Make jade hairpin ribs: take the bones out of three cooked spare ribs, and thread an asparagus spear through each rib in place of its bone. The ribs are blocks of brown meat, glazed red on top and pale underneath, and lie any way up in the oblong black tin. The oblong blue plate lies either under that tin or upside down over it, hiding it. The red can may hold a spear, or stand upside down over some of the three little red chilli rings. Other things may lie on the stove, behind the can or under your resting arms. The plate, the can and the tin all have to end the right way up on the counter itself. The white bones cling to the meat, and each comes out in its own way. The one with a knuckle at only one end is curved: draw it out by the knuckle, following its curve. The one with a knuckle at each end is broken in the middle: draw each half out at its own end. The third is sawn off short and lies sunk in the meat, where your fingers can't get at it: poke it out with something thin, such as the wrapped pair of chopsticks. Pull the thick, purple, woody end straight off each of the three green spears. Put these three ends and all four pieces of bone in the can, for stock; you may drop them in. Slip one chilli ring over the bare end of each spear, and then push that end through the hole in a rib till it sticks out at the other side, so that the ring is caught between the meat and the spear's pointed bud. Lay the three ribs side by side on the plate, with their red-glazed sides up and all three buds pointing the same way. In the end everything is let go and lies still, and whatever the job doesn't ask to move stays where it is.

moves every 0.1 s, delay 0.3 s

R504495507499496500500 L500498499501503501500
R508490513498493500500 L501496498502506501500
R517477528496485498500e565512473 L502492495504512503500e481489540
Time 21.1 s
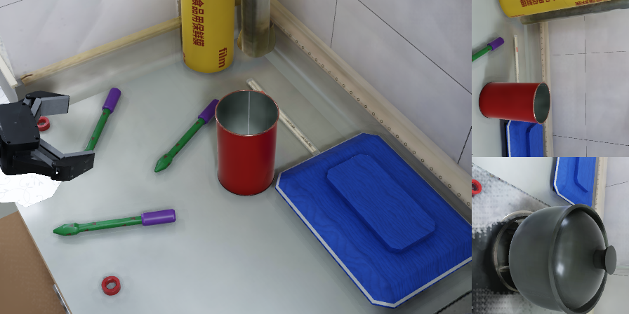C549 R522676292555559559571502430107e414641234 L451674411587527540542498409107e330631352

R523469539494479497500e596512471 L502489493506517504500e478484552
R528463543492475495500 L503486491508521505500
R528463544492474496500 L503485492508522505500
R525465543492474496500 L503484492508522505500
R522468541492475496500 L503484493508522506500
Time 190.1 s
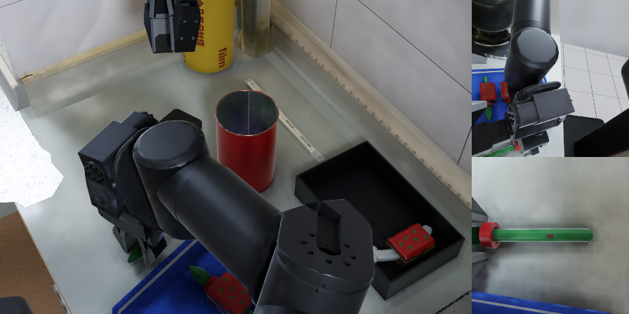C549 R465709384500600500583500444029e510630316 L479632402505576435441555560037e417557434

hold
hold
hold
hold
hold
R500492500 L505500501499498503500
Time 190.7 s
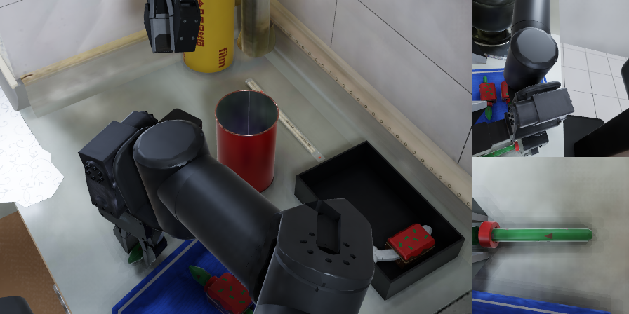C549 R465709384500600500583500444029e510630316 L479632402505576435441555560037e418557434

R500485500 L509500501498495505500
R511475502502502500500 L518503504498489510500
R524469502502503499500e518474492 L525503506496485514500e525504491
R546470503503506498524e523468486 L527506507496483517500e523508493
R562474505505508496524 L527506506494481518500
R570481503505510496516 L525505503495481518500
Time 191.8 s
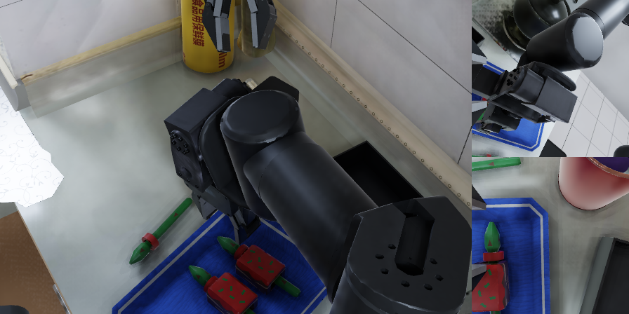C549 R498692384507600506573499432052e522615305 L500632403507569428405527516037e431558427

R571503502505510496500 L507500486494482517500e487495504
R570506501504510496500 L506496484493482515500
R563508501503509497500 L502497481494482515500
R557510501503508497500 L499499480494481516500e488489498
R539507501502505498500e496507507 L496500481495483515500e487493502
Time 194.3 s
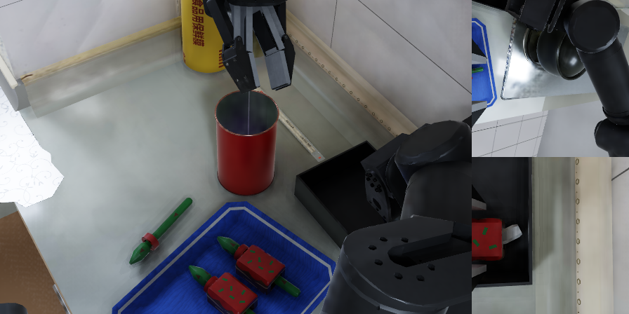C549 R558704385522597514553501415052e521616307 L505633387520561423420464451037e423551427

R500501499500500500460
R500501499500500500460
R500501499500500500460
hold
hold
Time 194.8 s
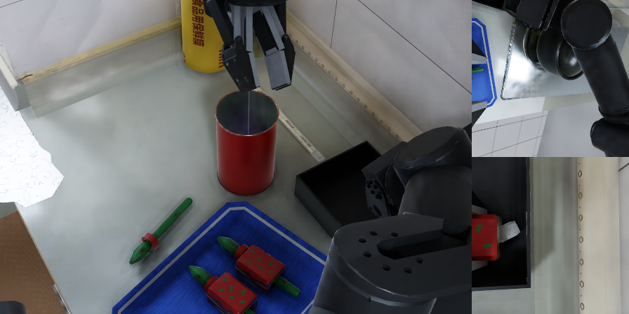C549 R558707385522597514552501415042e519618309 L505633387520561423420464451037e423551427

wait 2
R499494500 L503505502500496502500
R499486500 L505511504499492503500
R500470501 L510523507498484505500
R501458502502500498490 L513533511497477508500
R496454503508501495490 L513537511496475509500e501520515
R490455502514501494490 L514537510497476509500e501523517
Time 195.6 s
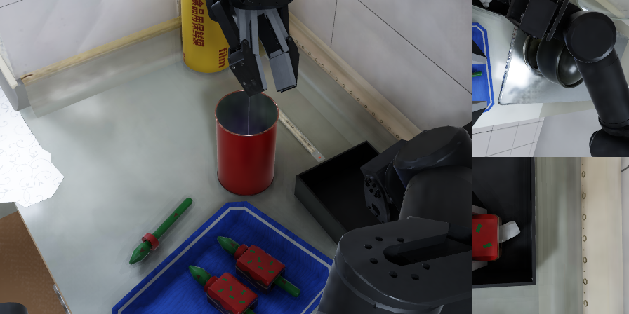C549 R557706385521597513552500415042e520617308 L507634388524561424423464447037e424551427

R482458499519501492490e511509441 L512525499497486505500
R478460498522502490490e504517440 L509514490498496502500
R472464497524502491490 L505506493
R473462497524502491490 L501502497
R473462497523502491490
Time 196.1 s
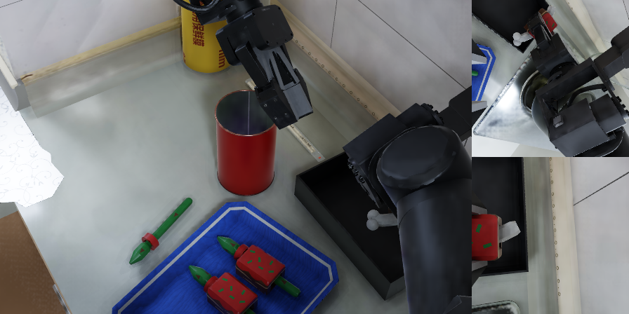C549 R556685385532590529550509414042e526614288 L515650392544563435454454424037e426559432

R473463497523502490490
R473463497524502490490e487523473
R473465496523501491490e485525478
R476470495521502492490
R479472496519502493490
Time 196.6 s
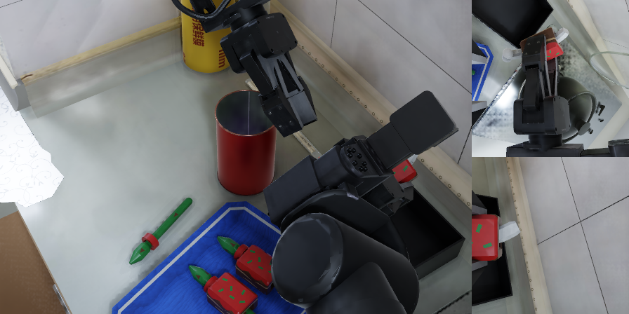C549 R544665384551562560551534421042e523621266 L516652391544562435454453424037e428560431

R484483497512501496490
R490491499507501498490
R496495500504500499490
R498498501
hold
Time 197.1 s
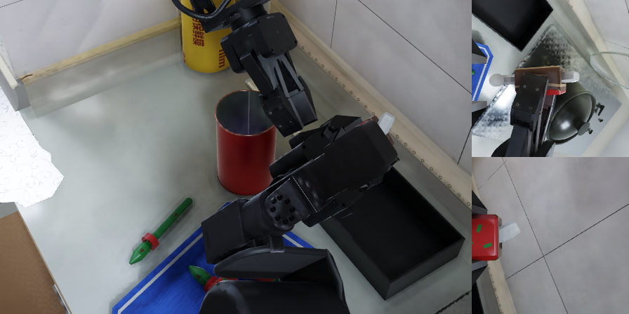C549 R534649383561528574556551434042e517631259 L516652391544562435455453424037e428560431

hold
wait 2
L505505495
L509509490
L513514483
L516516481
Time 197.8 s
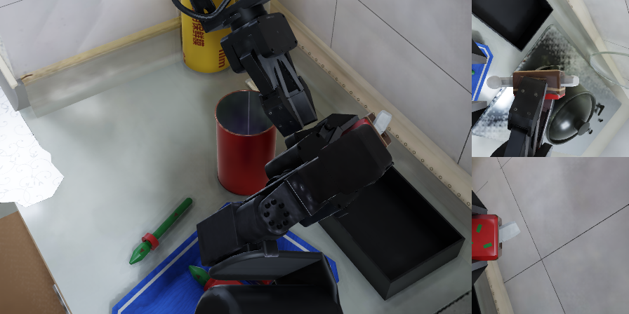C549 R533648383561526575556552436042e516632259 L516652390544562435455453424037e429561431

L511512485
L505507492
L503502497500500500463
L501501498500501500463e499504503
L501500499500501500475e498504503
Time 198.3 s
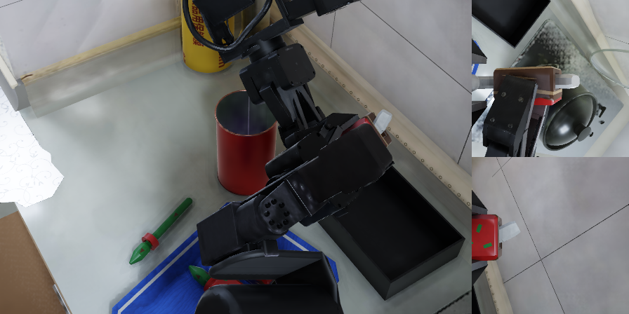C549 R533648383561526575556552436042e516632259 L521658384544562435455453424037e435565429

L500500500500500500484
L500500500500500500484
L500500500500500500484
hold
hold
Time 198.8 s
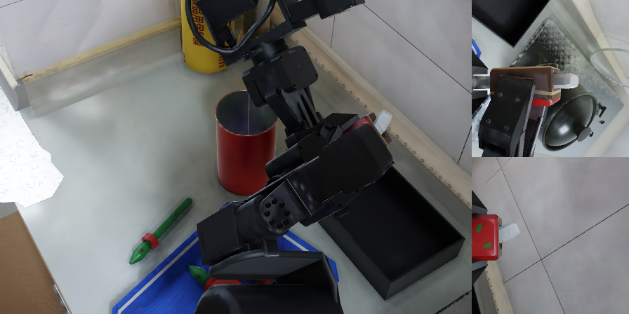C549 R533648383561526575556552436042e516632259 L522658383543562435455453424016e435566430

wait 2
R500500500499500499490 L499501500
R500499500 L499501500501501501490
R501498500498499497490 L497503501502502502490
R503497500498498496490 L495504501502502503490
R504495500498497495490 L493505501502502504490
R505494500497496494490 L490508501503503505490
R507493500497497493490 L489509501503503506490
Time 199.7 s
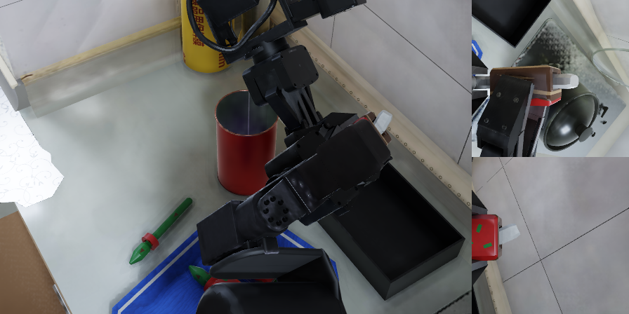C549 R533648383561527575558549435042e517631259 L522658383542563435454453424016e436565429

R509493499497498493490 L487510503504504507490e501501499
R508493500497497493490 L488508504504504507490e501501499
R508493500497497493490 L490506503504504506490
R508493500497497493490 L489507503504504507490
R507494500496497493490 L489506504504504508490
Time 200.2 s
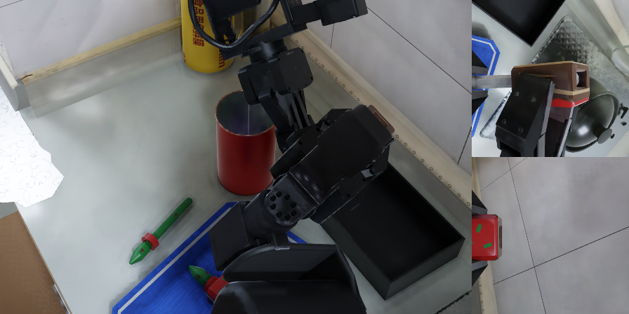C549 R534646383558525578567539437042e518627257 L518660384533570436454453425016e437564427

R506495500496497493490 L490504505505505508490
R506494500497497493490 L489504506506505507490e504502498
R506495500496497493490 L489504506505505507490e502504501
R506496500496497493490 L491501504503504507490
R505495501496496493490 L492501504504505508490
